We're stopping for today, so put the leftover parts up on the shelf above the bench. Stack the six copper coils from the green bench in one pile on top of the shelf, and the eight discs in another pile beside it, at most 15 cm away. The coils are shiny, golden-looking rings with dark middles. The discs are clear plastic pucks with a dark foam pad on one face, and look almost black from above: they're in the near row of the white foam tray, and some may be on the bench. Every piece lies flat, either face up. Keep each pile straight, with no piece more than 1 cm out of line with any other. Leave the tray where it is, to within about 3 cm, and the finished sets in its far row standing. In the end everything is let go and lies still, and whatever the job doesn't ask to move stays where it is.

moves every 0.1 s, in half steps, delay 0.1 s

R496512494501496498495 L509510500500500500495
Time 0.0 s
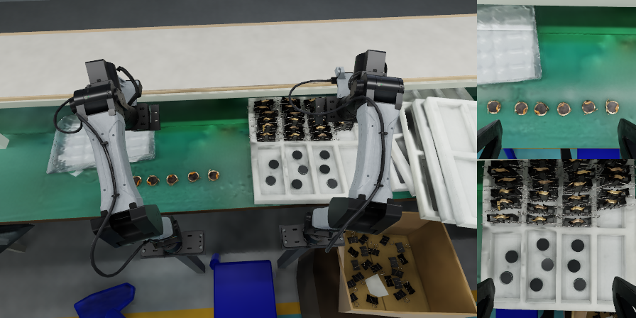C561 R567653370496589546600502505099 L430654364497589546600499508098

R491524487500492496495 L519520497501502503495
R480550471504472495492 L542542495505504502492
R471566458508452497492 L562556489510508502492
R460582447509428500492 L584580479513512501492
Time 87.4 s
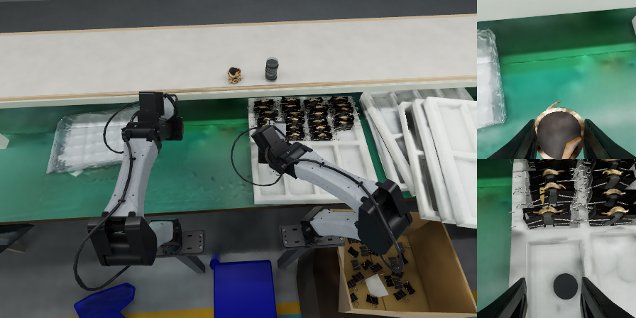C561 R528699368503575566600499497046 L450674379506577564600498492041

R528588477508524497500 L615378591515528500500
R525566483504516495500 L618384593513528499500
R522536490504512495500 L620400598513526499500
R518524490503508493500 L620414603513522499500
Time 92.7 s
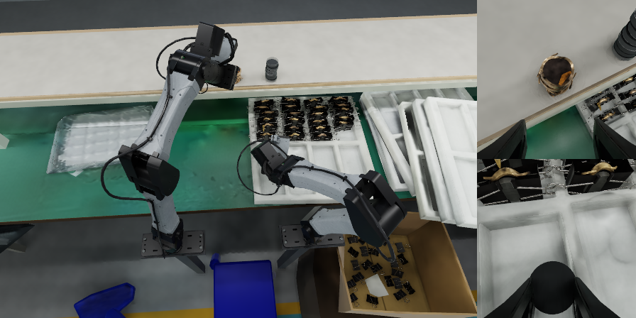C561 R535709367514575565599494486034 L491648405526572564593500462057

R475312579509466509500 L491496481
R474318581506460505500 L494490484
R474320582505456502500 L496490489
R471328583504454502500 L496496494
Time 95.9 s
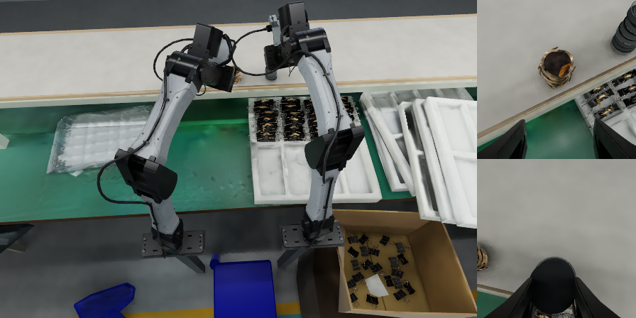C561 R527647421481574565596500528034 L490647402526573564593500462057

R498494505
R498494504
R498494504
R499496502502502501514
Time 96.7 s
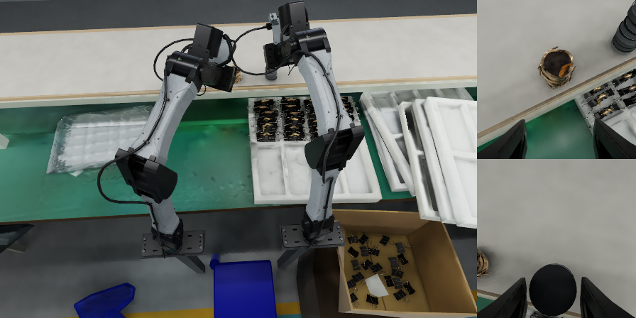C561 R526645422481572567596500528046 L490647402526573564593500462057

R502504496
R502504496
R500504496
R504496486500500500507
R506486476500500500507
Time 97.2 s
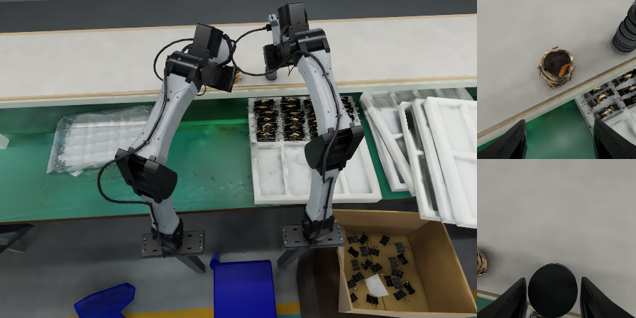C561 R526647422481573566596500528048 L490647402526573564593500462057

R515464448
R522448422
R526442409
R524444412
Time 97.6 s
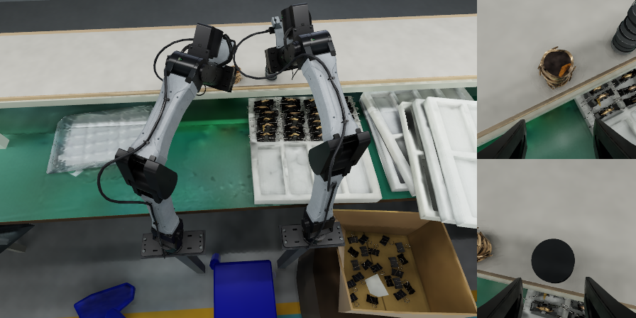C561 R529643414481573565596500528052 L490647402526573564593500462057

R519464434
R512484455
R505500478
R503508488
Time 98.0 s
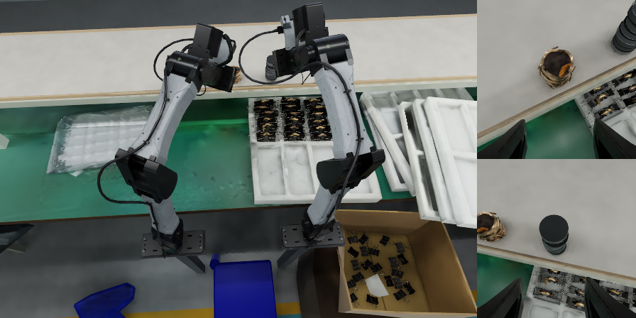C561 R532636404480571568596500528052 L490647402526573564593500462057

R501506492
R501504492
R501504492
R501504494
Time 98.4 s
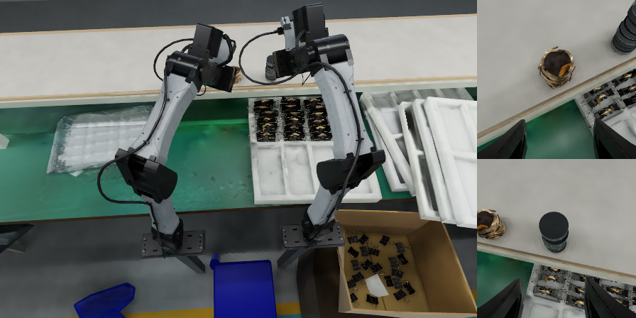C561 R532636404480572567596500528052 L490647402526573564593500462057

R500502496
R500500496
hold
hold
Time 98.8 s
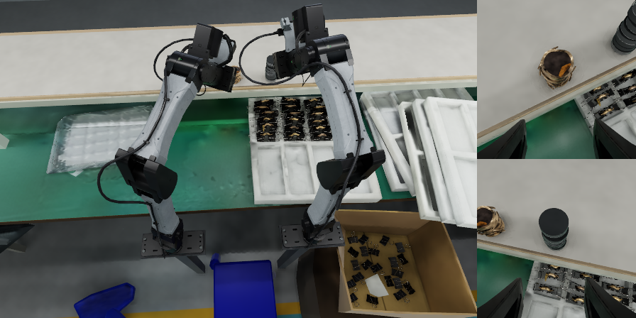C561 R532637403481573566596500528052 L490647402526573564593500462057

hold
hold
hold
hold
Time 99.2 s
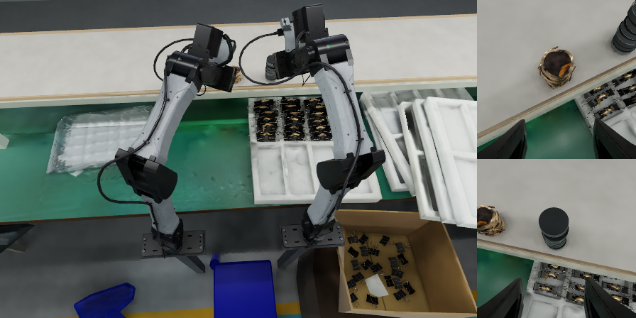C561 R532637403481573566596500528052 L490647402526573564593500462057

hold
hold
hold
hold
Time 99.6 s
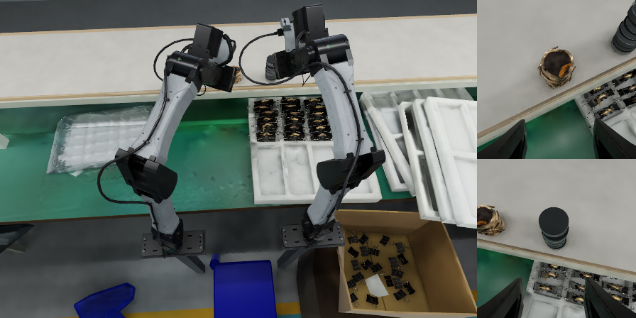C561 R532637403481573566596500528052 L490647402526573564593500462057

hold
hold
hold
hold
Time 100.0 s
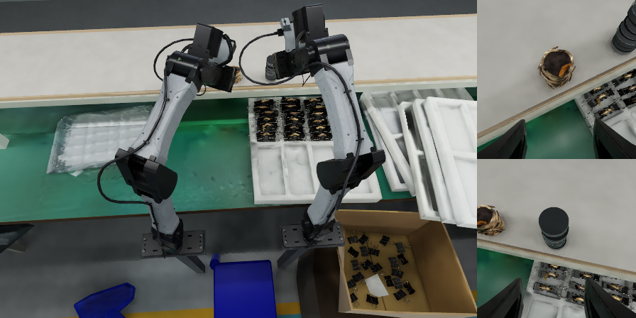C561 R532637403481573566596500528052 L490647402526573564593500462057

done
